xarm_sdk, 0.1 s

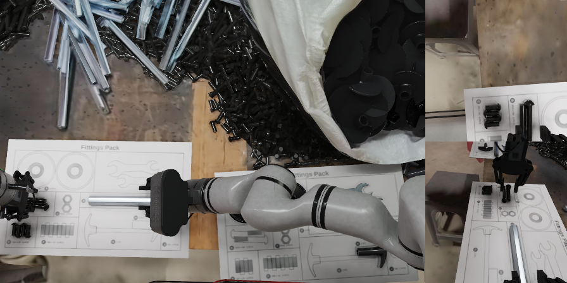R 262 172 44, 7 64 -77, 100 1 10, 30. L 255 395 38, 0 -1 -100, 100 -7 0, 30. Camera 134 45 1034, 24 0 -97, 2 -100 0
right.set_servo_cartesian([262.1, 172.1, 44.0, 172.7, -39.4, 95.3])
right.set_gripper_position(413)
left.set_servo_cartesian([255.2, 394.8, 38.5, 180.0, 0.4, 85.8])
left.set_gripper_position(406)

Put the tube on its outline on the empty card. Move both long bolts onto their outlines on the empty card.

right.set_servo_cartesian([259.7, 184.3, 37.2, 172.8, -39.6, 95.3])
right.set_gripper_position(423)
left.set_servo_cartesian([254.2, 399.5, 29.5, 180.1, 0.6, 85.9])
left.set_gripper_position(414)
